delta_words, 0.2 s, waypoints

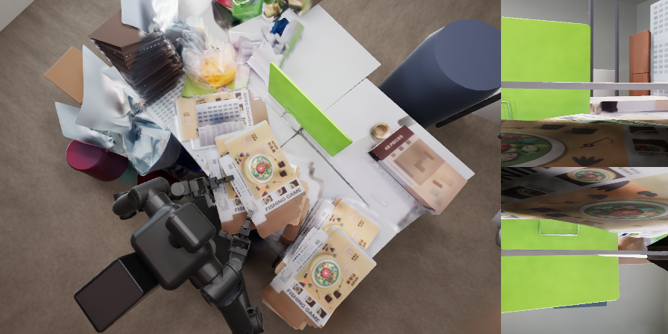R -1 1337 7, 31 -1 95, 0 -100 0, 6. L -108 1337 198, 96 1 29, -1 100 0, 4. Camera 1484, 0 98 19, 100 0 0

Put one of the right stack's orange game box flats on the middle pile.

R right 0 tipaway 0 open 13 L up 1 tipaway 0 close 4
